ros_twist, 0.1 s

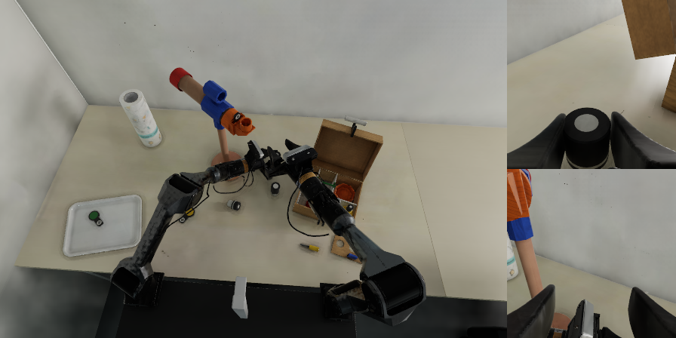R 382 -93 292, 84 51 -17, 51 -86 -7, 55. L 502 -98 47, 48 -86 -21, -87 -49 0, 33. Camera -97 -41 1021, 48 2 -88, 6 -100 1

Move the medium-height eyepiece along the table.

right_twist: {linear: {x: -0.013, y: 0.071, z: 0.060}, angular: {x: 0.12, y: -0.31, z: 0.28}}
right_gripper: {position: 0.056}
left_twist: {linear: {x: 0.000, y: 0.000, z: 0.000}, angular: {x: 0.00, y: 0.00, z: 0.00}}
left_gripper: {position: 0.000}
